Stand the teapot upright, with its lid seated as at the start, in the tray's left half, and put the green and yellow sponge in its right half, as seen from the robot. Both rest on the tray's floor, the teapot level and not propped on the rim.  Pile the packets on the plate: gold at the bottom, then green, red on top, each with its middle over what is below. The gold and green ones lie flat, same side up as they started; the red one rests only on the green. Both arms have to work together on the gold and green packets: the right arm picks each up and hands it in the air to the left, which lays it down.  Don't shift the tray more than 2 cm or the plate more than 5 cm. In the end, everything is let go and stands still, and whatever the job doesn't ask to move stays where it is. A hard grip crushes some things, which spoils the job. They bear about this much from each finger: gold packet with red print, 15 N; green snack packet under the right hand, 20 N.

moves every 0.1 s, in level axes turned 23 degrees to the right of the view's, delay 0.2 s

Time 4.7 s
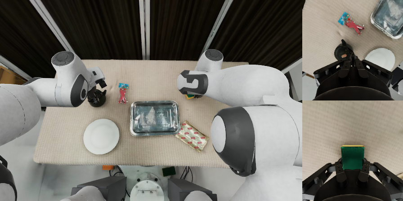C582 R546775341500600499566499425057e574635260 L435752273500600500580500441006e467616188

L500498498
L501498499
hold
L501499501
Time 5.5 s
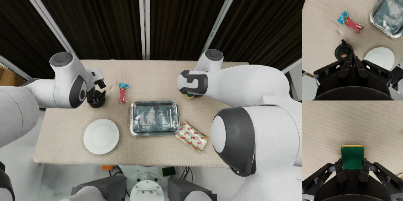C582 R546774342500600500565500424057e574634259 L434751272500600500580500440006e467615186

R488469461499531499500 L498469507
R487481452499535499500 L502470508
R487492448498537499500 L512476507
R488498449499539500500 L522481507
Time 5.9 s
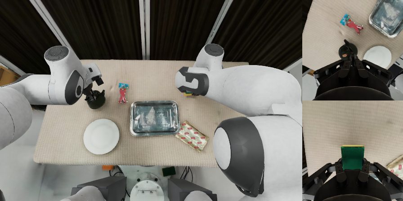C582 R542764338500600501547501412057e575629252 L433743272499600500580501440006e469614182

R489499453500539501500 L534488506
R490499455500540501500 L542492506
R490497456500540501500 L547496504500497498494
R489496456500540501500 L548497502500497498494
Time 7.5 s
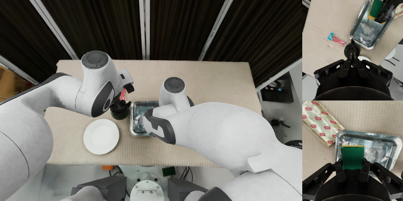C582 R522765291501600500416501447057e570619229 L467735273498600500579502438005e479612172

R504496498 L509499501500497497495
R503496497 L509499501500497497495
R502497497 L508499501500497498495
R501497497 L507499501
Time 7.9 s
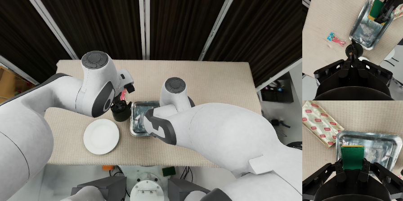C582 R523765291501600500414501449057e571618229 L468735273499600500579501439005e479612172

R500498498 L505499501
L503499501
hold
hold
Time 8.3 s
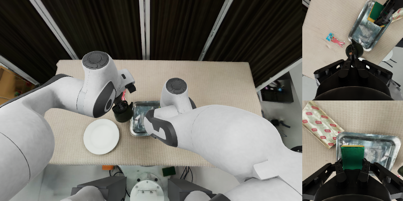C582 R523764290500600500413500450057e572618228 L470735273500600500581500441005e479612171

R500501502 L498499501
R500501502
R500501501
hold
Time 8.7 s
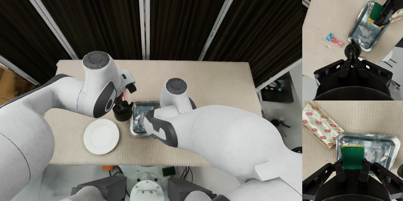C582 R523764290500600500413500450057e572617228 L471735273500600500581500441005e479612171

hold
hold
hold
hold
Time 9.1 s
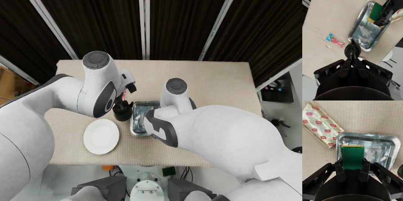C582 R524764290500600500414500450057e572617228 L471734273500600500581500441005e479612171

hold
hold
hold
hold
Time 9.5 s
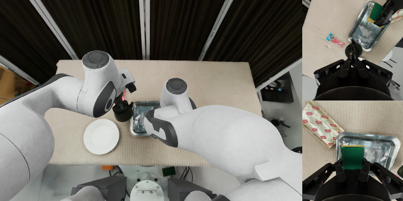C582 R524764290500600500414500449057e572617228 L470734273500600500581500441005e479612171

hold
hold
hold
hold
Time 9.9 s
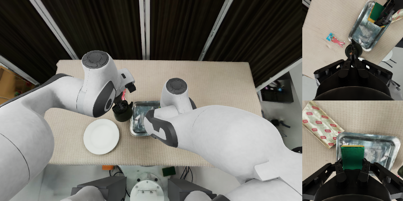C582 R523764290500600500414500449057e572617228 L470734273500600500581500441005e479612171

hold
hold
hold
hold
hold
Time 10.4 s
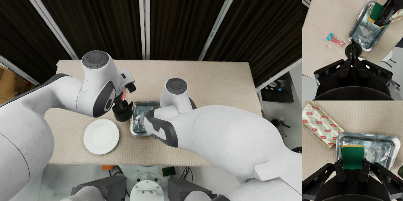C582 R523764290500600500414500449057e572618228 L470734273500600500581500441005e479612171

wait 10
R500511500
R500522501
R500531501
R500536500
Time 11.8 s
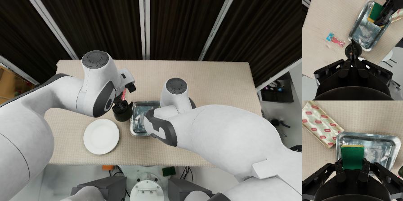C582 R523765290500600500414500450057e571618229 L470734273500600500581500441005e479612171

R498527500
R497516500
R496506501500500500515
R496499501500500501515
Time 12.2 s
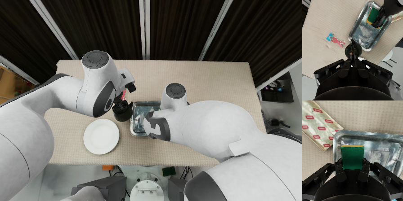C582 R524774290501600500414500450057e565622233 L470734273500600500581500441005e479612171

R496496500500500501513
R497497499
R498497498
R499498497
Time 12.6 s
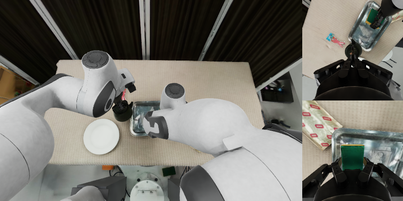C582 R524775291501600500413500450072e564623234 L470734273500600500581500441005e479612171

R500498498
R501498498
R501498499
R501498499
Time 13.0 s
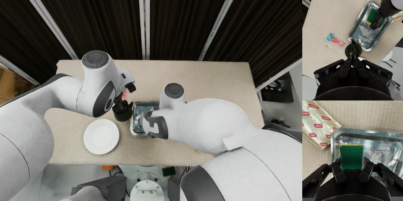C582 R523775291500600500414500450072e564622234 L470734273500600500581500441005e479612171

R501498499
R501498498
R501498498
R501483498 L514500504
R501469498 L528500507
R515458503 L546499511
R529451509501502499500 L558499514
R550463516501503499500 L559501514
R565478520501504498500 L554504513
